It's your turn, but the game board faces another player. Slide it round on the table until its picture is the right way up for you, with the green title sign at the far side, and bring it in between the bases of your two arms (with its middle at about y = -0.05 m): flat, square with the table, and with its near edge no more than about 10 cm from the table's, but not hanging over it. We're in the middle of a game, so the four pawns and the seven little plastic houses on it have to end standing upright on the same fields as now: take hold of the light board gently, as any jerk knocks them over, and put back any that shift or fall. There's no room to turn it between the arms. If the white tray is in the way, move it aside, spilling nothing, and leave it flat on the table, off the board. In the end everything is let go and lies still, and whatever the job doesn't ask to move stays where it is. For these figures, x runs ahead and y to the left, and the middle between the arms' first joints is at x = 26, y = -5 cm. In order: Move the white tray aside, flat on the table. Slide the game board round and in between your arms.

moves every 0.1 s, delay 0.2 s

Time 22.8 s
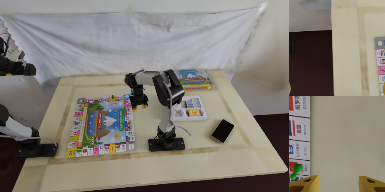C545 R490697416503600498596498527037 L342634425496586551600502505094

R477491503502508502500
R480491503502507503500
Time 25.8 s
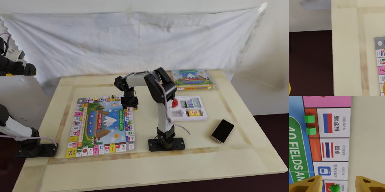C545 R476703417499600501599501513032 L342634425496586551600502505094

R507520492497500497500
R507520492497500497500
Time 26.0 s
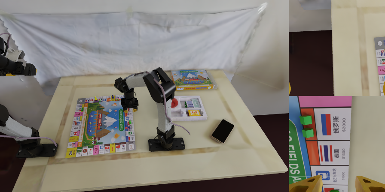C545 R476705417499600501599501513032 L342634425496586551600502505094

R508520492498500498500
R508519492498500498500
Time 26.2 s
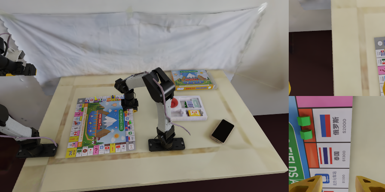C545 R476707417499600501599501513032 L342634425496586551600502505094

R508518492497500497500
R508515493497500497500
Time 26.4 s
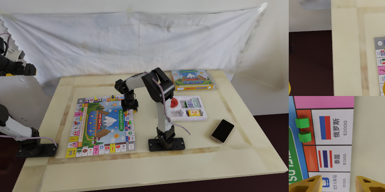C545 R476708417499600501599501513032 L342634425496586551600502505094

R507513493497500497500
R507511493498500498500
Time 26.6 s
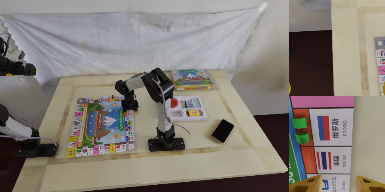C545 R476709417499600501599501513032 L342634425496586551600502505094

R507511493498500498500
R507511493498500498500
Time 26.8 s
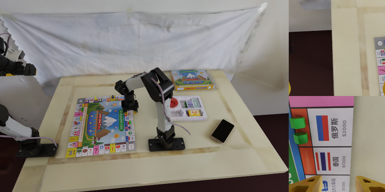C545 R476710417499600501599500513032 L342634425496586551600502505094

R507511493498500498500
R506508494
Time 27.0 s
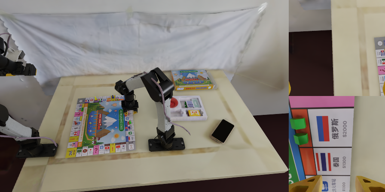C545 R476710417499600501599500513032 L342634425496586551600502505094

R504505497
R502503499
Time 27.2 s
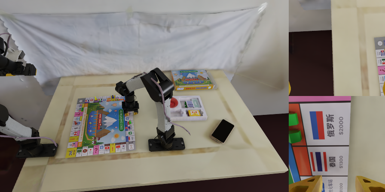C545 R477711416500600500599500513032 L342634425496586551600502505094

hold
hold
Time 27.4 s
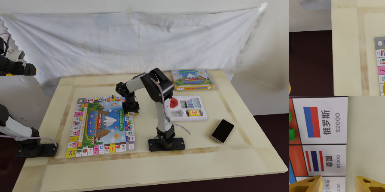C545 R478712415501600499599499513032 L342634425496586551600502505094

hold
R500500500500500500495
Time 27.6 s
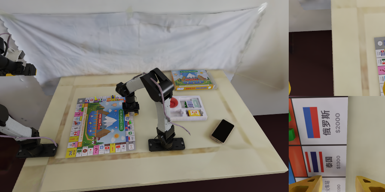C545 R478712415501600499599499513032 L342634425496586551600502505094

R500500500500500500495
R500500500500500500490
R500500500500500500490
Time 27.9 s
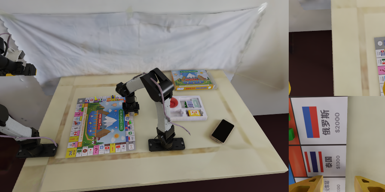C545 R478712415501600499599499513029 L342634425496586551600502505094

R500500500500500500490
R500500500500500500491
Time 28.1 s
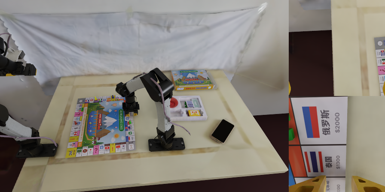C545 R478712415501600499599499513022 L342634425496586551600502505094

R500500500500500500492
R500500500500500500494
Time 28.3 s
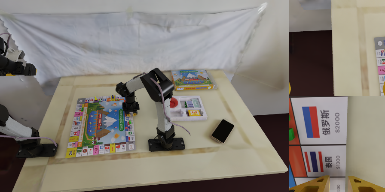C545 R478712415501600499599499513015 L342634425496586551600502505094

R500500500500500500495
R500500500500500500495
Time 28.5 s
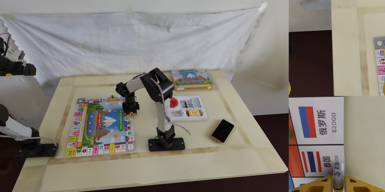C545 R478712415501600499599499513009 L342634425496586551600502505094

R500500500500500500495
R500500500500500500505
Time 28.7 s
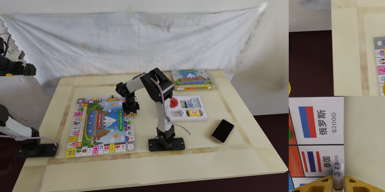C545 R478712415501600499599499513009 L342634425496586551600502505094

hold
hold
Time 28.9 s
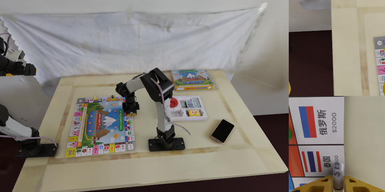C545 R478712415501600499599499513009 L342634425496586551600502505094

hold
hold
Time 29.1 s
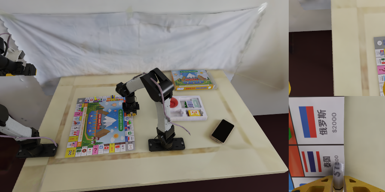C545 R478712415501600499599499513009 L342634425496586551600502505094

R500499500
R500498500
R500496500
R500494500
R499491503500499500500
R496488507
R492487515501496501500
R486486525502493502500
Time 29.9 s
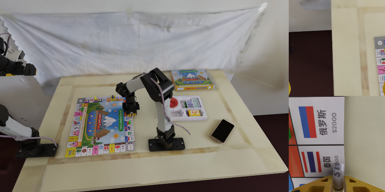C545 R478712414502600498599498513009 L342634425496586551600502506094

R484488532502489502500
R486490537501487502500
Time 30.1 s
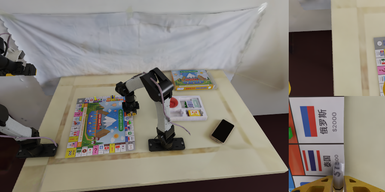C545 R477711416502600498599498515009 L342634425496586551600502506094

R486492541502484502500
R486492543502481502500
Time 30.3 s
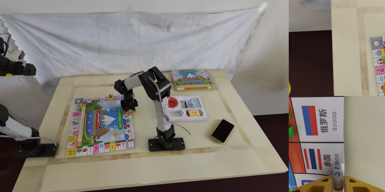C545 R475711420502600498598498519009 L342634425496586551600502506094

R487492544501478501500
R487492545501476501500
